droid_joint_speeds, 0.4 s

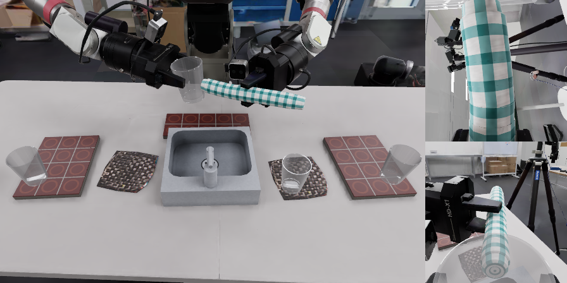R joints -17 -60 48 -117 3 -18 -56, 260 -34 272, 36 92 -11, 93 -37 0, 66. L joints 10 24 -16 -113 -44 -23 131, 310 98 259, 77 -64 -2, 4 8 -100, 32. Camera 811 32 600, -72 -1 -69, -2 100 0

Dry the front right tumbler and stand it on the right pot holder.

[0.00, 0.01, 0.00, 0.01, 0.01, 0.00, 0.00, 0.71, 0.00, 0.02, 0.00, -0.01, -0.01, 0.02, -0.02, 1.00]
